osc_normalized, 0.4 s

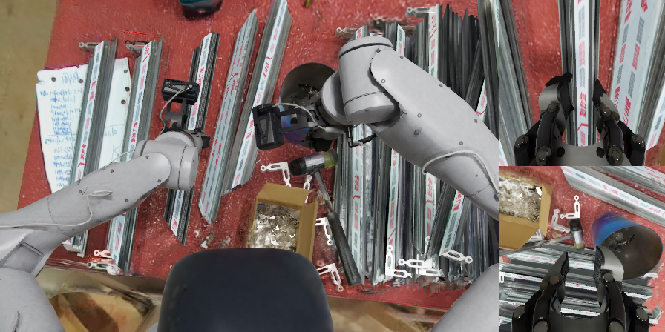R 420 -106 213, -3 26 -97, 99 14 0, 33. L 470 117 37, 50 -6 -86, -13 -99 -1, 26. Camera 169 -11 1094, 21 0 -98, 2 -100 0

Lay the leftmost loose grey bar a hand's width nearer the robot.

[0.000, 0.000, 0.000, 0.000, 0.000, 0.000, 0.47, -0.001, 0.002, -0.045, 0.000, 0.000, 0.000, 1.00]
